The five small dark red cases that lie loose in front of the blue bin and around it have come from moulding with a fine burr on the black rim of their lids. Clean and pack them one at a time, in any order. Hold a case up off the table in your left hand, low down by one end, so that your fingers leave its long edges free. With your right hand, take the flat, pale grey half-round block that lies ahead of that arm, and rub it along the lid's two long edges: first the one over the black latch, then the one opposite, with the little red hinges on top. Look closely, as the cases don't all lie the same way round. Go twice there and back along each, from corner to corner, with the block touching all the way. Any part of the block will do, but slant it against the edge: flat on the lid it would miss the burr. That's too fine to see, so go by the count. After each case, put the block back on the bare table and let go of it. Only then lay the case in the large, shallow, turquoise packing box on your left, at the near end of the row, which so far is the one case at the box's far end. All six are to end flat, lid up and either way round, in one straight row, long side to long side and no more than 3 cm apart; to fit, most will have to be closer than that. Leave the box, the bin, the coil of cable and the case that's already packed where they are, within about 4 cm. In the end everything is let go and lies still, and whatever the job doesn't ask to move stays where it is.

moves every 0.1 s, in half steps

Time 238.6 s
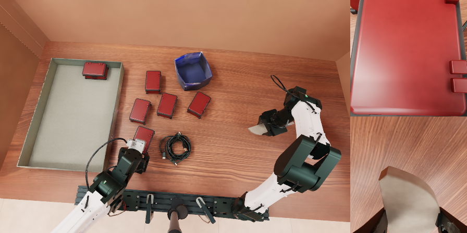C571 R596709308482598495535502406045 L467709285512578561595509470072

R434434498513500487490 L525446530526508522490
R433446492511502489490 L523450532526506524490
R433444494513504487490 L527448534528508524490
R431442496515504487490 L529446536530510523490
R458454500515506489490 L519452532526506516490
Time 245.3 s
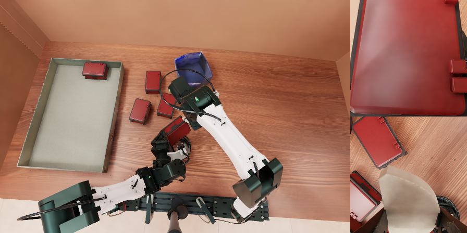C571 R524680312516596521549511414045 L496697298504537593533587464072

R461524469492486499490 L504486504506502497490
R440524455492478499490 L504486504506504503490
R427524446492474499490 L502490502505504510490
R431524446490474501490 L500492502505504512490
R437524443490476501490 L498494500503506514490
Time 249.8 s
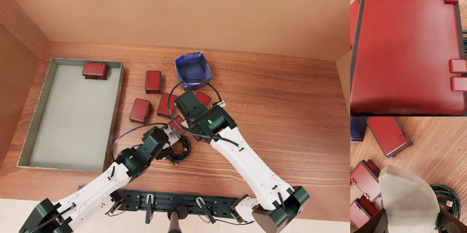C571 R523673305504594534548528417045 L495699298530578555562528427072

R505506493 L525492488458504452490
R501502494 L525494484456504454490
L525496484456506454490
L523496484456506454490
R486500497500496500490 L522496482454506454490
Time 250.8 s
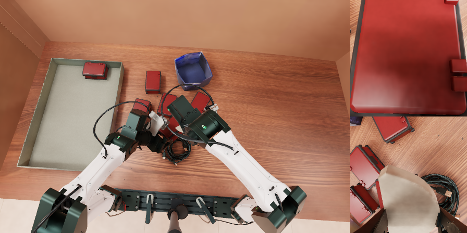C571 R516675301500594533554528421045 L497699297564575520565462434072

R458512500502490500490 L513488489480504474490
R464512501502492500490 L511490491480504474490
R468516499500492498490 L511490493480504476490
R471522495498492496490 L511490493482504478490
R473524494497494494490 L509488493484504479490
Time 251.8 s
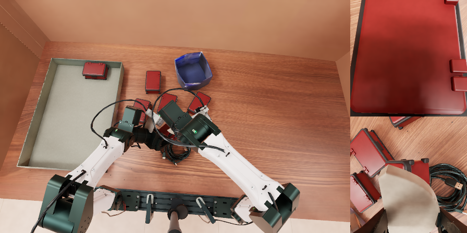C571 R509677300496593535558531425045 L498699296575565507557440444072

R492520497497496494490 L506488495497504488490
R492520497495498494490 L504490498497504490490
R492518497497498494490 L504490498497504490490
R490516497497496494490 L504492498499504490490
R492514499 L504494496499504492490
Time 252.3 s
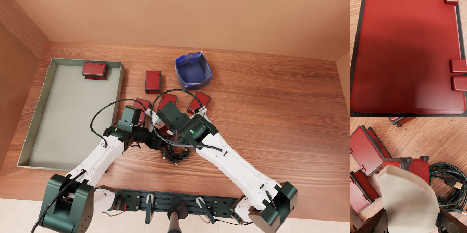C571 R508678300497594534559529425045 L498697296578563506555437445072

R496510500 L502498496
R500502502
hold
hold
hold
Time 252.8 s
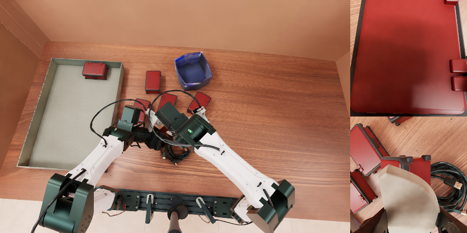C571 R508679300497594533560528425045 L499697295579561505553436444072

hold
R485516491500496500490 L500502498492494501490
R468532481498492502490 L500500498484488499490
R494532499498500502490 L500500498486490499490
R530526517496512500490 L500500498492494501490
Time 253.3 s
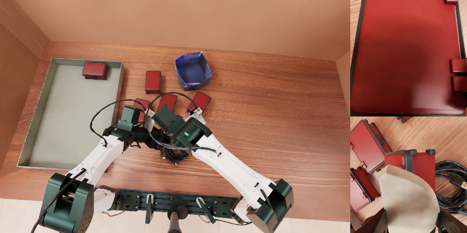C571 R505681300496593537561531427045 L498697296578562505555435448072

R555522531492520501490 L502496498500500500490
R576518541492526501490 L504494496506504497490
R578514543494528499490 L504494496508506497490
R576512537496526498490 L502496496510508499490
R580512537496528498490 L501498494512510501490
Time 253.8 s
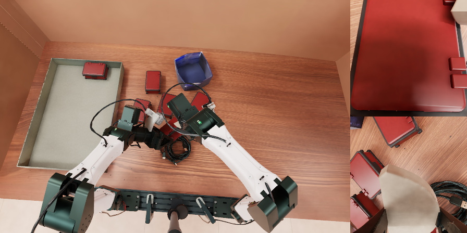C571 R517682308500594535548531418045 L498697296578562506554436445072

R575510533496526498490 L501498494512510501490
R552510521496518498490 L497502494508506503490
R529508507496510498490 L493506493505502508490
R493508489498496498490 L499498494500500500490
R466508475498488498490 L507490493495500494490
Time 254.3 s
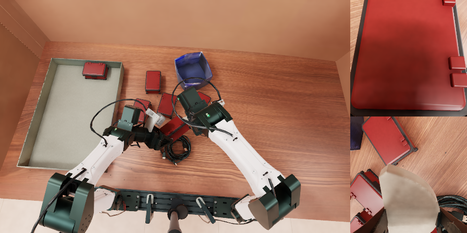C571 R523683312503594535543530415045 L498698296578562506553439442072

R446506461498480498490 L507490493491496495490
R427508448496474500490 L505490493489494493490
R433508448494476503490 L506490495487494493490
R435508444494476503490 L506490495488492495490
R432510438492474503490 L506492495486490495490
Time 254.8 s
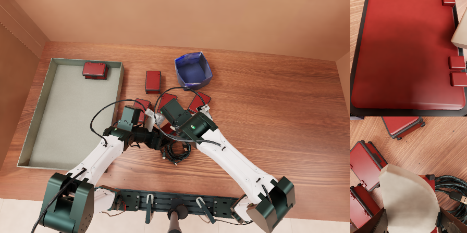C571 R510682304500593537556531423045 L498698296578562505555435447072

R438510439492476503490 L504492496486490495490
R458512454490484503490 L500496496488492499490
R475512468490490505490 L498500496490492503490
R505512493488502505490 L504492498500500498490
R527514510488510505490 L508484499505504493490
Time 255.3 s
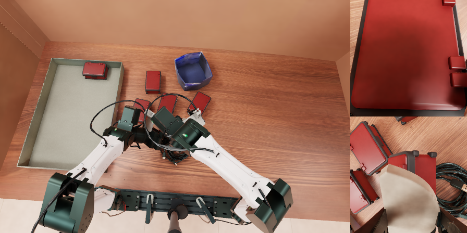C571 R505682300498593538561531427045 L498698296578563505557433452072

R550514526488518505490 L508486499510506495490
R568512538490524503490 L508486499512510495490
R578510545494528499490 L506488495512510497490
R578510539496526498490 L504492496514510499490
R580510537496526500490 L502494498514510501490
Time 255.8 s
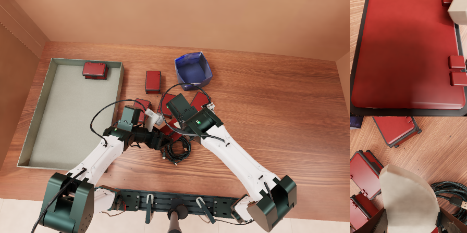C571 R517683308501594535549530418045 L498698296579561505554436446072

R575508533496526500490 L502494496514510501490
R552506519496516500490 L498500496510506505490
R529506507498508500490 L494504497505502508490
R491506489498496500490 L502496496500500500490
R463506473498486500490 L508484499497500494490
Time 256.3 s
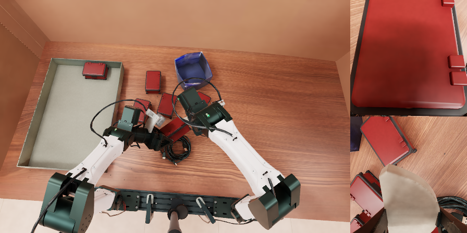C571 R524683311504594534543530414045 L498698295578562505552438442072

R442504461498480500490 L508484499495496492490
R429504450498474500490 L508486499491494493490
R431506450496476502490 L508486499489492493490
R431506444494474503490 L506488497488492495490
R428508438492472505490 L506488497486490495490
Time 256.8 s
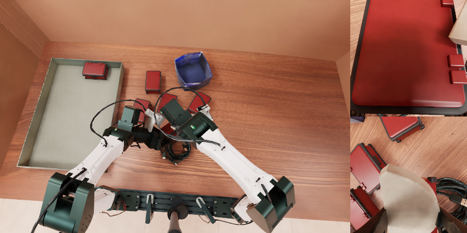C571 R511682304501593538556531423045 L498698296578562505555435447072

R434508438490474505490 L506488497488492495490
R454510452490482505490 L502494498490492499490
R471510464488488505490 L498498498492492503490
R496486482488498505490 L500496500496496502490
R514462495488504505490 L502492500500498500490
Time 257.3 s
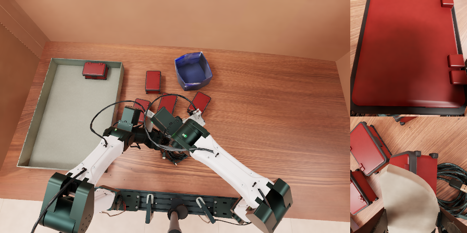C571 R506682299500593537562529427045 L498698295578562504556433452072

R516450503491506509490 L502492502
R526444524495512512490 L500494504
R541444536499518510490 L500494504
R550446542501520508490 L500494504
R541468530499514508490 L499486506502496502490
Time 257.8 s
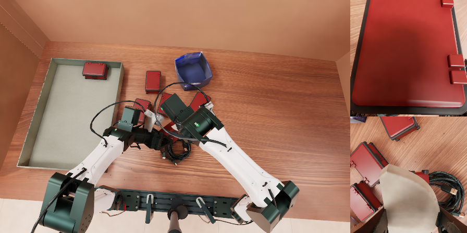C571 R514673303502594534554528420045 L498698295578562504556432452072

R534488517497508506490 L495480510504494504490
R549508508493504507490 L485468517507486509490
R567518504491502507490 L474458526509478513490
R564518498491502507490 L472460529509478515490
R564512496493500507490 L469464533510474517490
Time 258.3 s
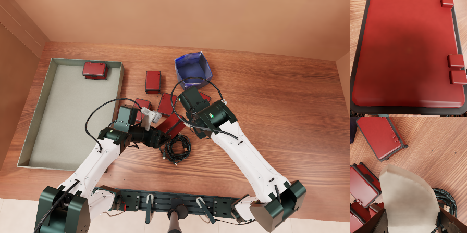C571 R526677306504596529548523416045 L495693297574566513563437455072

R566512496495500509490 L465468531508472519490
R578518497493502509490 L459466534508470521490
R558512495495500509490 L467472531508474517490
R556512495495498509490 L467476531508474519490
R560514497493498509490 L462480529508472519490
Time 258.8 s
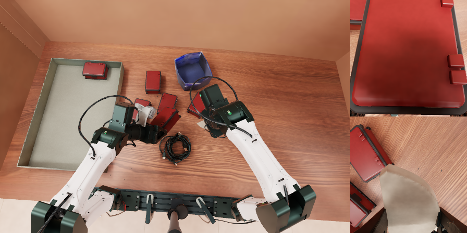C571 R540683307504597523544519412045 L490688302564572525575446463072

R574518497493500509490 L459476534510470521490
R554512499495498509490 L464476529508474517490
R554512497495496509490 L462480529508472519490
R558514499495498509490 L458484530508470521490
R572522498493500509490 L455484532510468523490
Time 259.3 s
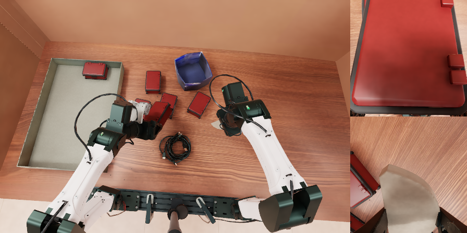C571 R555687308504598518540515410045 L484686307552577536585456473072

R554516497495498509490 L464484527510474519490
R552520497495498509490 L464486527508474519490
R558526501493498507490 L462486527508472519490
R570536500491500507490 L457486532510468521490
R554532499491498507490 L464486525510474519490
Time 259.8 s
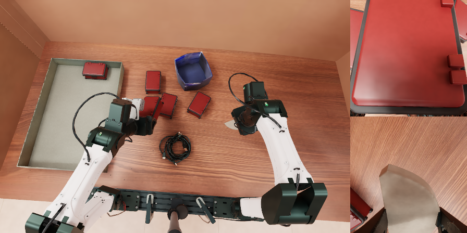C571 R569692309504599514536511408045 L477686311537581546593466485072

R552530499491498507490 L464486525510472519490
R558530501491500509490 L462486529510472521490
R573534504491502509490 L459486532512470523490
R555522507497500506490 L466486527510474519490
R553516513499498506490 L464494527510474519490
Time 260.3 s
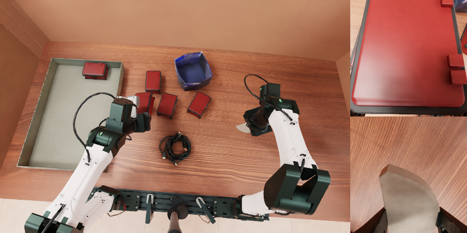C571 R582699307503600504533503406045 L471685315522582553597475497072

R562514517499500506490 L463498531510472521490
R576520517499502506490 L459504534510468523490
R560512515501500506490 L466504525508472521490
R558514517501500506490 L460508528508470523490
R558516521503500506490 L458514528508470523490
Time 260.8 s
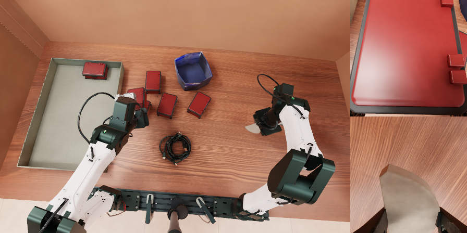C571 R595705308502600499531499405045 L466686320506580559598485510072

R562520519501502506490 L456518528508470523490
R550516516 L461516517506474522490
R536512517 L463520513504474520490
R528512518506500503490 L467524509504476520490
R524514516 L469526509502478518490
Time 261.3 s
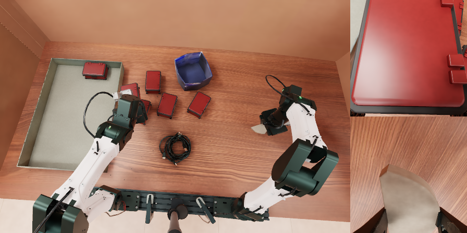C571 R602711309500600496529496404045 L461687325492577563597492522072

R521512514 L470528503500480518490
R519508512504500504490 L472528499499482516490
R517506511 L474524498499484516490
R515506513 L476524496499486516490
R513506513506502501490 L478526496499486514490
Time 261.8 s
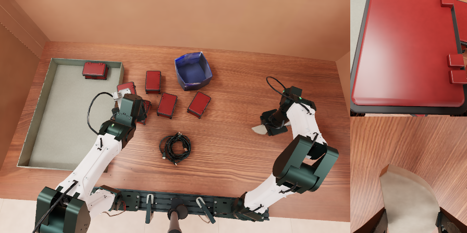C571 R604714309500600496530496405045 L458689327484575564596496529072

R511508511506502501490 L478526496499486514490
R509506509 L479524494497488512490
R506504503 L483520491497492512490
R504502502 L487518489497494510490
R504500502 L487516489497494510490
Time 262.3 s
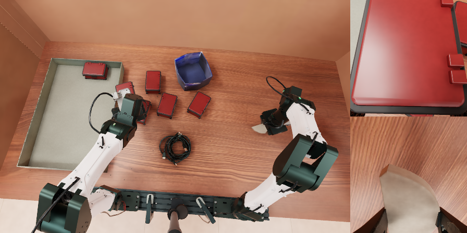C571 R605715310501600497530497405045 L457690328481575564595498531072

R504500502 L487518489497494510490
R504500502 L489516489497494510490
R504500502 L491514491497494508490
L493508495498496504490
L494504497
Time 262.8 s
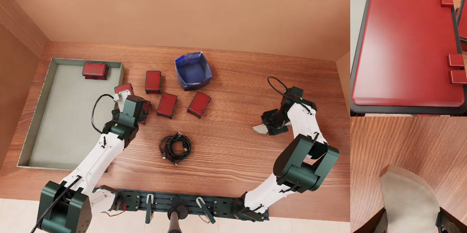C571 R606715310501600497528497404045 L456692327476575562594502533072

L496504498
hold
L500502498
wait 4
R502502502500500502490 L496500504500496500490
R502506502498500504490 L491500509500492498490
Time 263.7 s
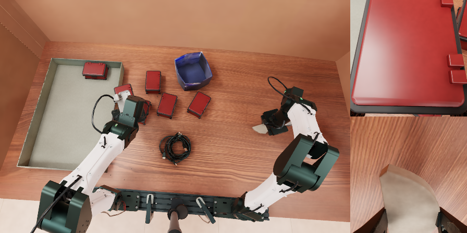C571 R606716310499600497529498404045 L455693327476575562594502534072

R502514502497500508490 L476498522498480498490
R500520500497500512490 L463492537500470498490
R500524498495500514490 L447478559506456495490
R498524498495500516490 L440468570510448495490
R496516500497500512490 L434468570509444493490
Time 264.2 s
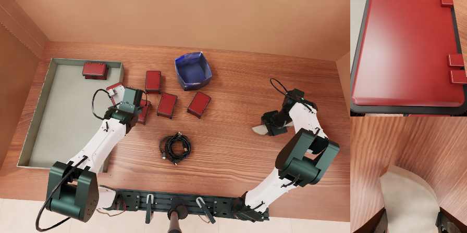C571 R607721310492600495528497404045 L447695332464579550585505553072

R494510501499500510490 L432472570509442493490
R494500501501500506490 L430472570510442495490
R496498500 L432472570510442495490
R498496500498500502526 L432472570512442495490
R498496500498500502526 L430474570514440497490
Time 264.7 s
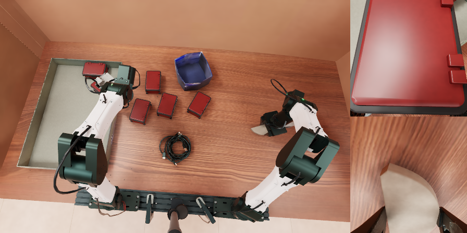C571 R606722311489599495528498404058 L434695343450581532561506579072

R498496500498498502522 L430476570512440497490
R498498498 L430478568512440497490
R498490498 L428478571514440499490
R498482498 L432478566514442499490
R500484500 L448482551516458501490
